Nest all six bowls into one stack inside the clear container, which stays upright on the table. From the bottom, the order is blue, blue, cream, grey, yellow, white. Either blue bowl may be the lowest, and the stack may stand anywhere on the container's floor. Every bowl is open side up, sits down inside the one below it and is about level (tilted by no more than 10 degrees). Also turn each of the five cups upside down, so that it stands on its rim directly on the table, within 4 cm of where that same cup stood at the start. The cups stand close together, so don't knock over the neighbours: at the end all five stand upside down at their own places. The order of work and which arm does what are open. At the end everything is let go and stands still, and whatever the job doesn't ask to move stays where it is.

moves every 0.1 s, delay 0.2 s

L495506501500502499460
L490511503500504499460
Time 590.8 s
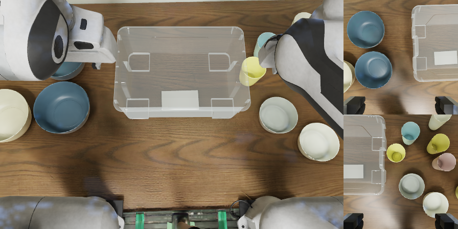C571 R571646325501600499600499501078e571559211 L448644327500600500600500496079e444558212

L480523506500507498468
L474530509500509497489
L466540511499512496508
L461544513499515496500
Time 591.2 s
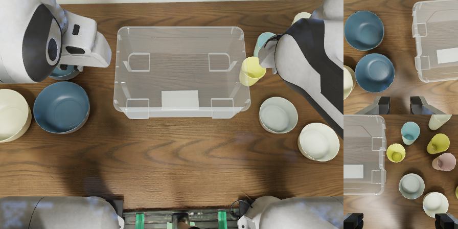C571 R571646325501600499600499501078e571559211 L443650329502600500599498488026e443557217

L458547514499515495500
L458546514499515495500
L460546514498515495500
L461546515498515495500
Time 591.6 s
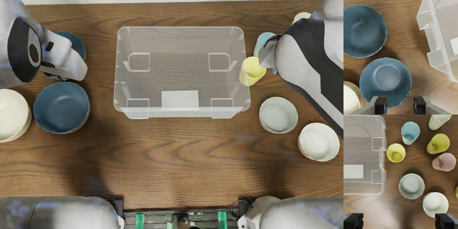C571 R571646325501600499600499501078e571559211 L426668333508600497594491468029e440553237

L462545515498515495500
L462543514498514495500
L471533512498511496500
L477526510499508497500
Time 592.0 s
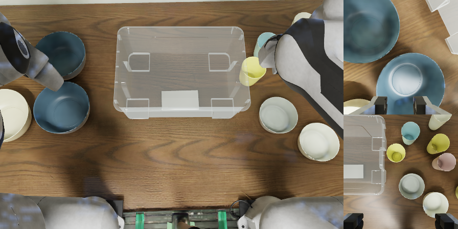C571 R571646325501600499600499501078e571559211 L410687338514599491584484448029e437555263

L487515506500505498500
L491510503500503499500
L497504502
L499501502
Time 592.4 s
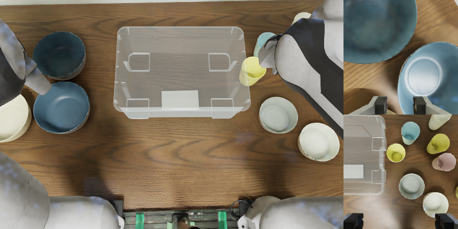C571 R571646325501600499600499501078e571559211 L401697341516598488577480440029e436561279

hold
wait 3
L502509500
L504517498
L504525497
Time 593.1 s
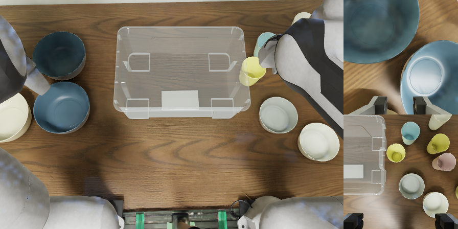C571 R571646325501600499600499501078e571559211 L401698341516598488577480439029e436562281

L505527496
L504521497
L503517497500501499500
L501507500
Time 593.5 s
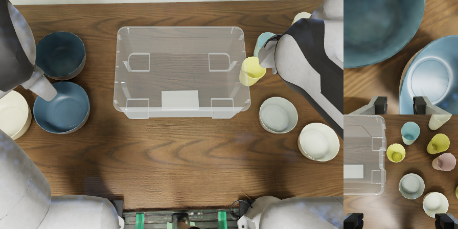C571 R571646325501600499600499501078e571559211 L403707339516598487577480439029e436565287

L499502501
hold
hold
hold
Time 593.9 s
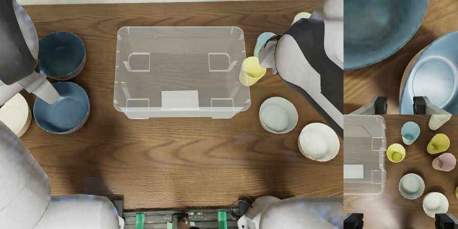C571 R571646325501600499600499501078e571559211 L403710339516598487576479439029e435567290

L501500499500500500471
L500500499500500500471
L500500500500500500485
hold
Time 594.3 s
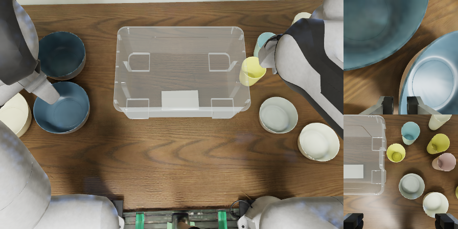C571 R571646325501600499600499501078e571559211 L403710339516598487576479439009e435567290

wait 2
L500490499500498500496
L499479498500497500496
L500460496500495500496
L501450496499494501496
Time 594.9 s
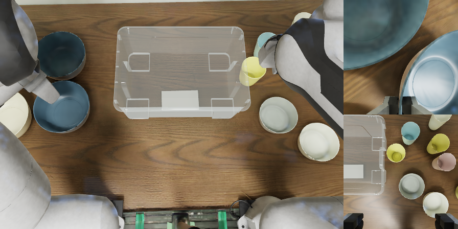C571 R571646325501600499600499501078e571559211 L403708339517598488577479440004e435565287

L512441497499491501496
L521439498499489500496
L538447500499489500496
L546457502499488501496
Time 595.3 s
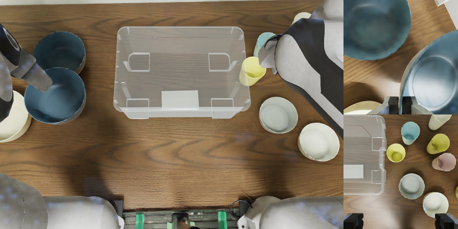C571 R571646325501600499600499501078e571559211 L406687339518598490584480449004e436557268

L557474507499489501496
L561482509500489501496
L564491509499489500496
L565495510500490500496
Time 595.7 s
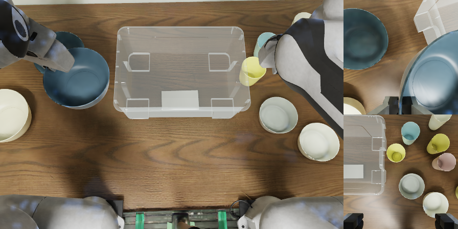C571 R571646325501600499600499501078e571559211 L426670341519598493591480464004e438552249

L565499510500491500496
L565501511500491500496
L566502511500491500496
L566502513500491500496
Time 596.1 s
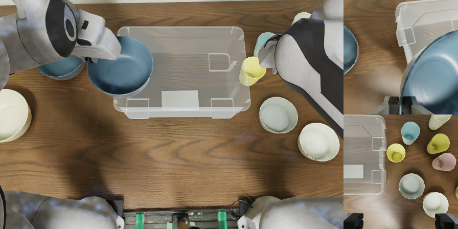C571 R571646325501600499600499501078e571559211 L453668344520598495595480477004e442552248

L566502512500491500496
L566503512500491500496
L559505510500491500496
L552507509499492500496
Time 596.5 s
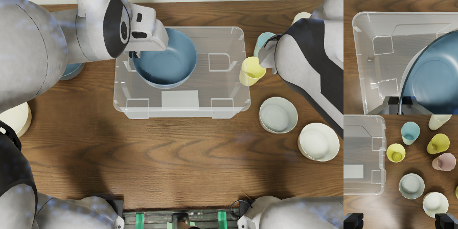C571 R571646325501600499600499501078e571559211 L481668349520598498597480489004e447553254

L535508507500494500496
L524509505500495500496
L509506502
L503502501
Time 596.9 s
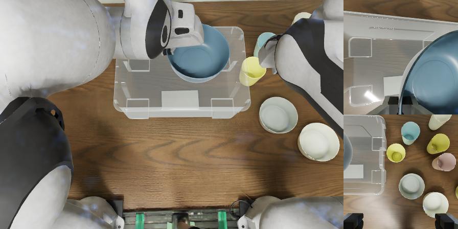C571 R571646325501600499600499501078e571559211 L499671351520598499598480499004e453554261

hold
hold
hold
hold
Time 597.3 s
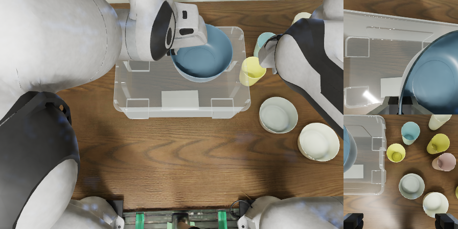C571 R571646325501600499600499501078e571559211 L502672352520598500598480501004e454555263

L500510500
L500520500
L500537500
L501547500
L502553500
L502554500
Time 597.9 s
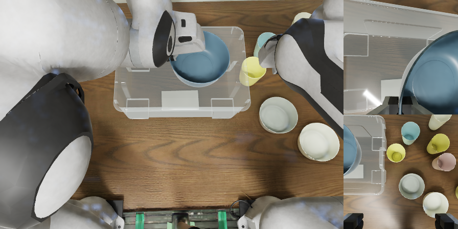C571 R571646325501600499600499501078e571559211 L501682352520598500598480501004e457558270

L502544501
L501533502
L501520502
L501516501
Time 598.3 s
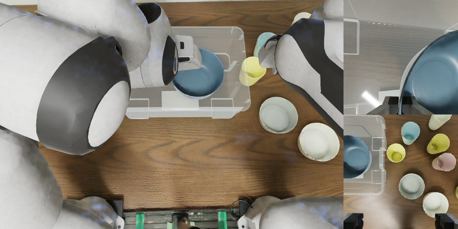C571 R571646325501600499600499501078e571559211 L501702351520598500598480501004e463565284

L501509501
L501503501
hold
hold
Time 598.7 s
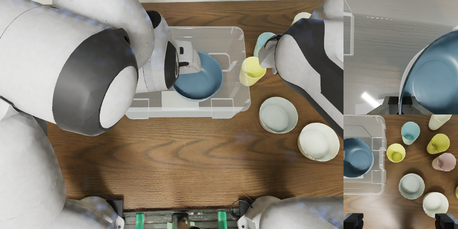C571 R571646325501600499600499501078e571559211 L501708351520598500598480501004e464568289

hold
L500500500500501500526
L500500500500501500526
L498489500500500500523
L496479500
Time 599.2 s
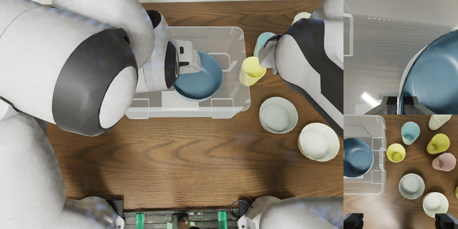C571 R571646325501600499600499501078e571559211 L502708352520598500598480501018e463568288

L491461500
L489452500
L473452503
L458458506
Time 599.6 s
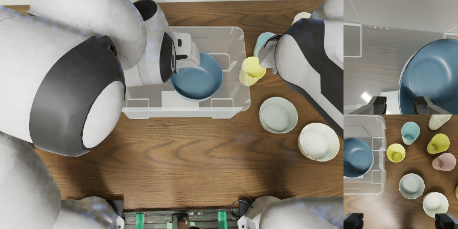C571 R571646325501600499600499501078e571559211 L500697352521598500598479501031e460563281

L441473509
L438481511
L438490511
L437494511
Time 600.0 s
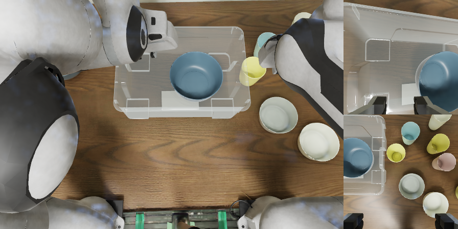C571 R571646325501600499600499501078e571559211 L481681356521598500598479501031e452556268

L436497512
L436499512
L436501513
L436501514
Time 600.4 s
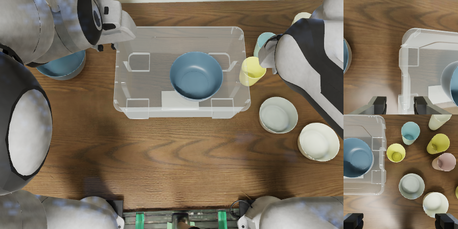C571 R571646325501600499600499501078e571559211 L457678360520598501598480501031e446555267

L436502514499500500500
L436502513
L436507513
L437510514
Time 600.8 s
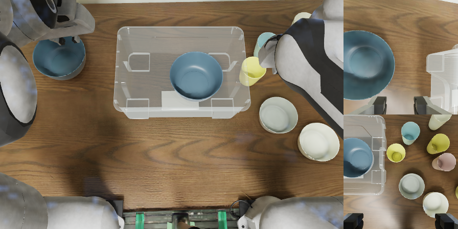C571 R571646325501600499600499501078e571559211 L427678365521598500598479502031e440558274

L440519514
L442526513
L457533510
L471536508
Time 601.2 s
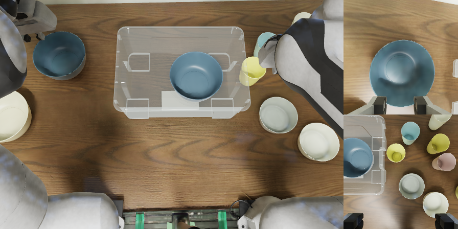C571 R571646325501600499600499501078e571559211 L400684370520598500598480502031e434564284

L489530506501500500500
L496523504
L499509501
L499502500
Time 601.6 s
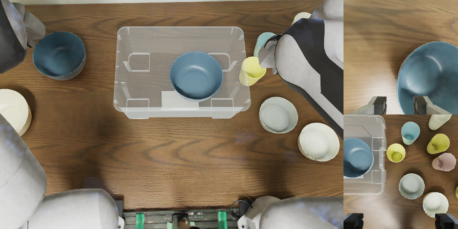C571 R571646325501600499600499501078e571559211 L390696373521598500598479502031e429572295

hold
hold
hold
hold
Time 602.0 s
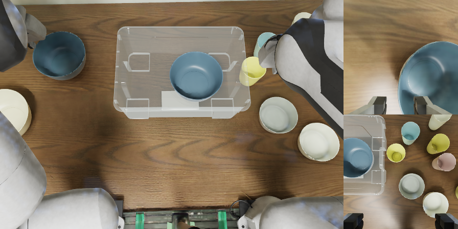C571 R571646325501600499600499501078e571559211 L390698373521598500598479502031e428573296

L501508500
L502515499
L503523499
L503525499
L502521500
L502516501
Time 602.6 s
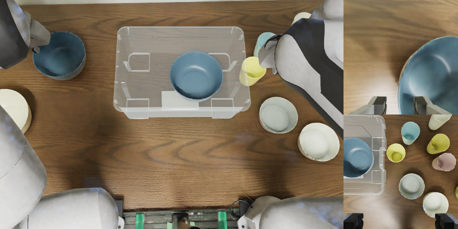C571 R571646325501600499600499501078e571559211 L391705372521598500598479502031e428576299

L501507502
L500501501
hold
hold
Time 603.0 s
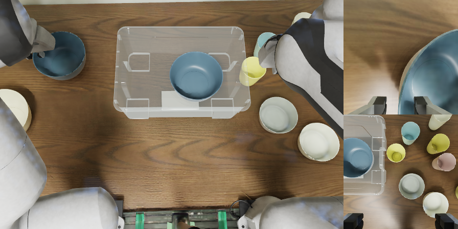C571 R571646325501600499600499501078e571559211 L392710372521598500598479502031e427578301

hold
hold
L500500500500499500470
L500500500500499501470
L500500500500500501486
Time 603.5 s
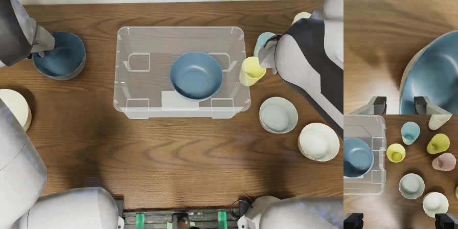C571 R571646325501600499600499501078e571559211 L392710372521598500598479502022e427578301

hold
hold
hold
L500491500
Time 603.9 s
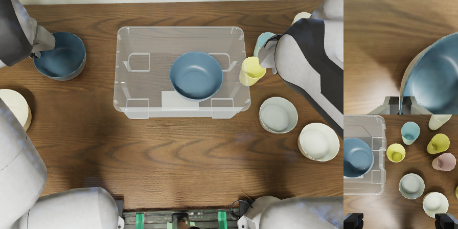C571 R571646325501600499600499501078e571559211 L392710372520598501598480502003e427578301

L500481500
L502463500
L503453499
L513445497
L522442495
